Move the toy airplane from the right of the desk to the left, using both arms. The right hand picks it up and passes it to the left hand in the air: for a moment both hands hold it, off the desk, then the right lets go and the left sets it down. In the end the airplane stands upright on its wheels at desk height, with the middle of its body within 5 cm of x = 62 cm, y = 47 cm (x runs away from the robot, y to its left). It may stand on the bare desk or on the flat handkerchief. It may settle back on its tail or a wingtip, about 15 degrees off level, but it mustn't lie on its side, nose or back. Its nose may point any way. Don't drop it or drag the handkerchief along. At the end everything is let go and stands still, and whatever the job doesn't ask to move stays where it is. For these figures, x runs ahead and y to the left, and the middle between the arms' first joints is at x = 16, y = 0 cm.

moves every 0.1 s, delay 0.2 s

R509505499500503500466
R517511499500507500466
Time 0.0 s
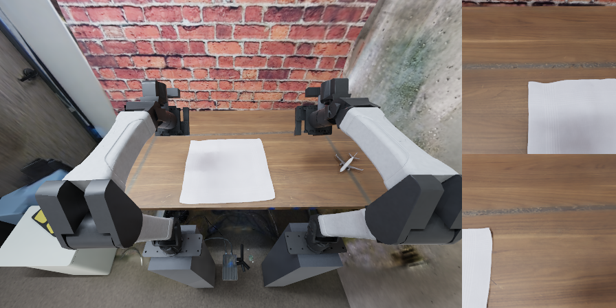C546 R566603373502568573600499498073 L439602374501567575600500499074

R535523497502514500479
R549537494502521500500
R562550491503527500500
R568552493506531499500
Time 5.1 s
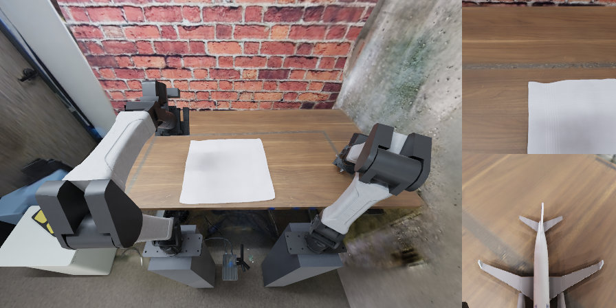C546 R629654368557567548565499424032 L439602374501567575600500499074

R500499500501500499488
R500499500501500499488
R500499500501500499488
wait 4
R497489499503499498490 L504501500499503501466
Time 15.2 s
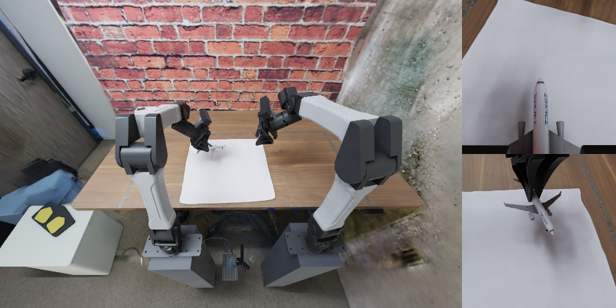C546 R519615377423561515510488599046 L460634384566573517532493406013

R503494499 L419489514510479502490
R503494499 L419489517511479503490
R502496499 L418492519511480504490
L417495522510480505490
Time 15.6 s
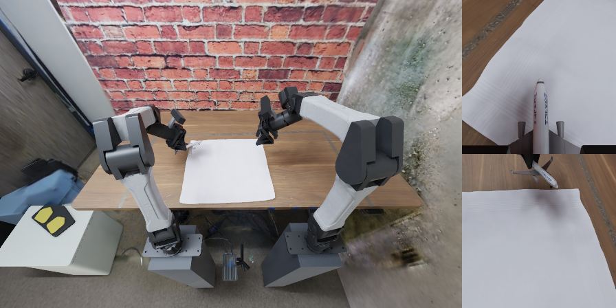C546 R520614377423561516510487599046 L429635386557573538559496420013

L415501525509480505490
L413504526509480505490
L419513523506482504490
L424520522504483503490
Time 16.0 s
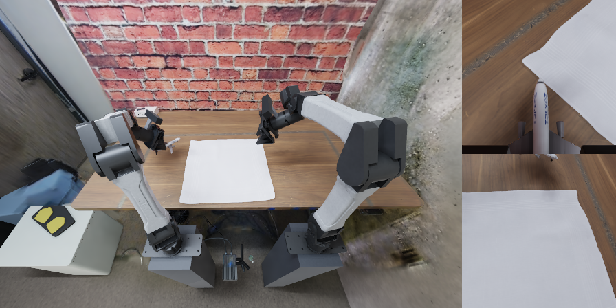C546 R520613377422561517511486598046 L407637389547572552574501432013

L445527518501488501490
L464530514498492499490
L481523510498496499490
L488515509499497500490
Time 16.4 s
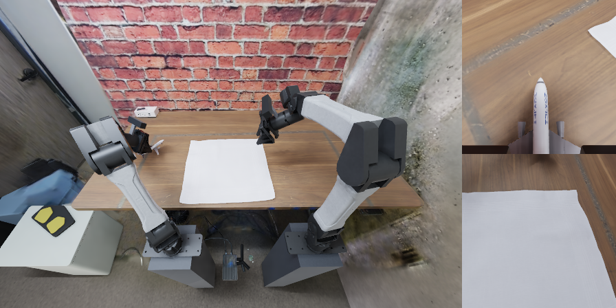C546 R520613377422561517511486598046 L386647393538571559583501445013

L491506508500498501490
L490501509
L490498509501498502490
L491498508501498502490
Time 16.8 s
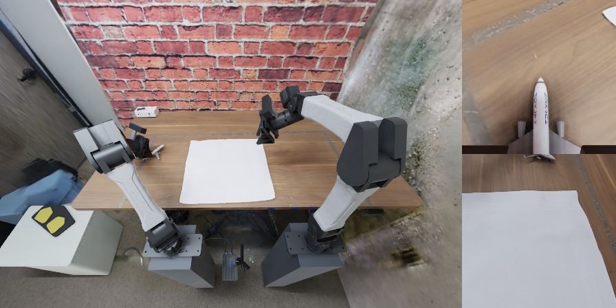C546 R520613377422561517510486598046 L384655393540572556584496446013

L492498507
L493498505
L493498505
L494498505
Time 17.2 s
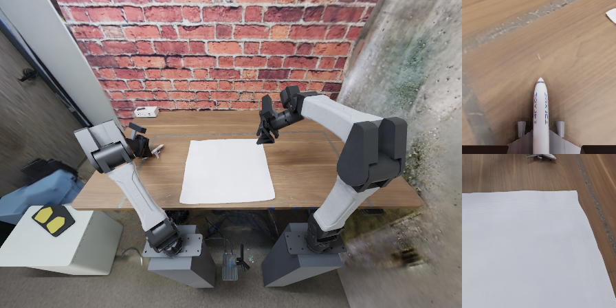C546 R520613377422561517510486598046 L384655394540572557584496446013

L494498504
L495498503
L496498502
L498498502
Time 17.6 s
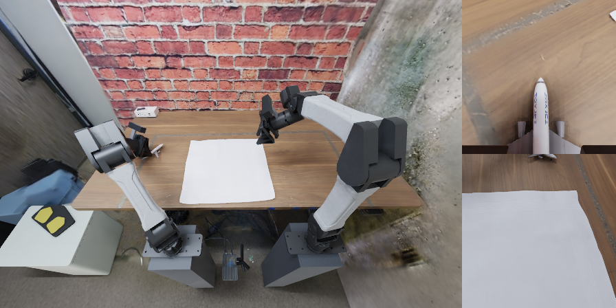C546 R520613377422561517510486598046 L383655395539572557585497447013

L499498501
hold
hold
hold
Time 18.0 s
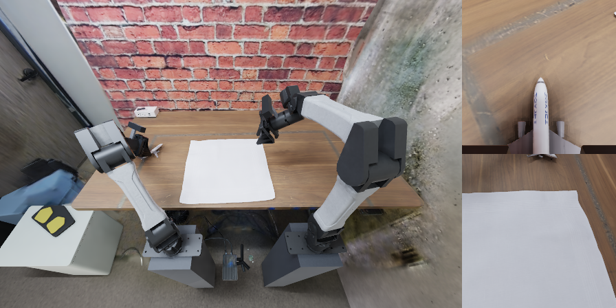C546 R520613377422561517510486598046 L382655395538573558585497447013

hold
L500499500501500500533
L500499500501500500533
L501499500500500500530
L502500499500501500509
L502500499
L501500498
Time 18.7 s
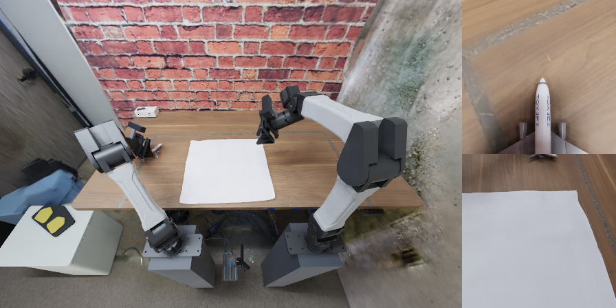C546 R520613377422561517510486598046 L382654396537572558585499447047

L502500499
L502500499
L499489494501499501500
L495479489502498502500
L490462480505495504500
L484447470507493506500
L482445469507492506500
L483452474507493506500
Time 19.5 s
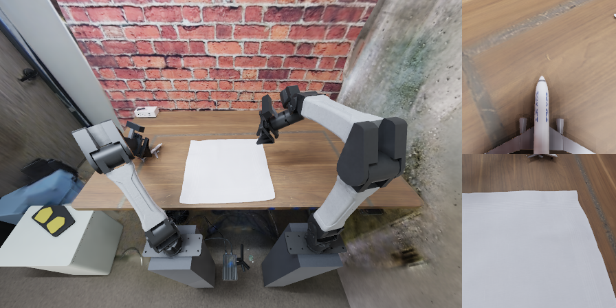C546 R520613377422561517510486598046 L380651393535572560586500449046

L494474482503496503500
L503493488
L506502492
L507502493
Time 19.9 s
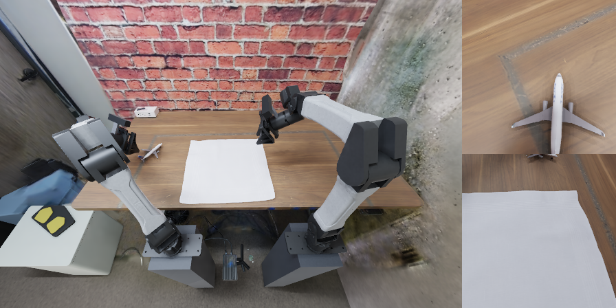C546 R520613377422561517510486598046 L373636387525569568590510457046

L507502493
L506501494
L505499495
L503495497
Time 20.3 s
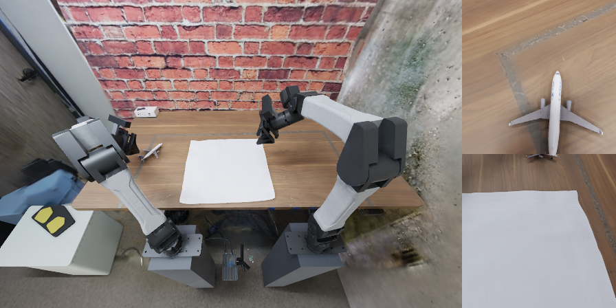C546 R520613377422561517510486598046 L374638386526570567590509457046

L502495498
L501496499
L501498499
hold
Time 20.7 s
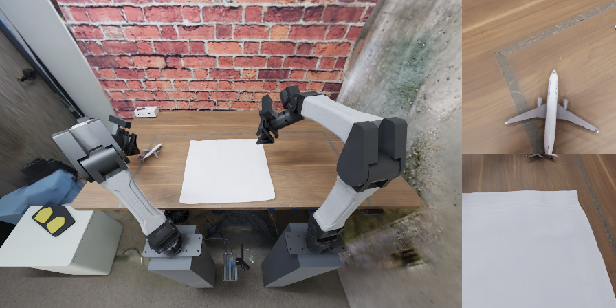C546 R520613377422561517510486598046 L375637385526569567590509457046

L501501499
hold
hold
hold
hold
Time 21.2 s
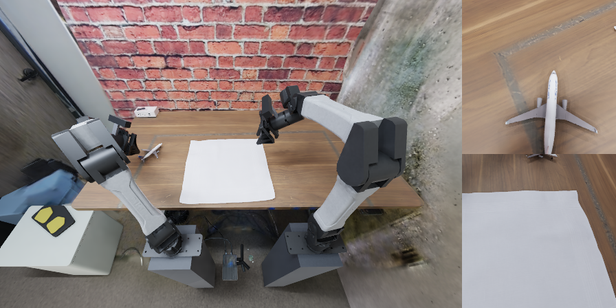C546 R520613377422561517511486598046 L375637385526570567590509457046

hold
hold
hold
hold
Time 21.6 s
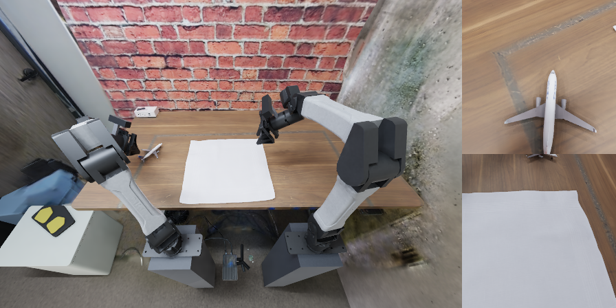C546 R520613377422561517511486598046 L375637385526570567590508457046

hold
hold
hold
hold
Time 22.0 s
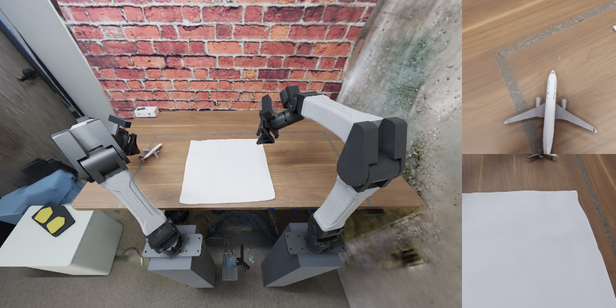C546 R520613377422561517510486598046 L375637385526570567590508457046

hold
hold
hold
hold
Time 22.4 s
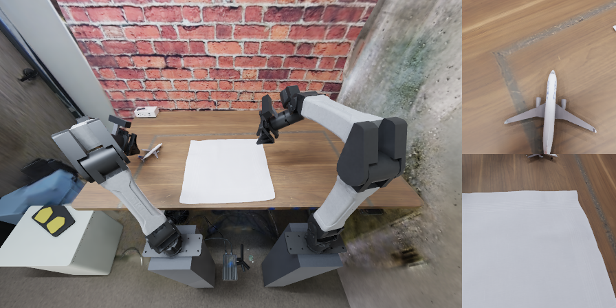C546 R520613377422561517511486598046 L375637385526570567590508457046

done
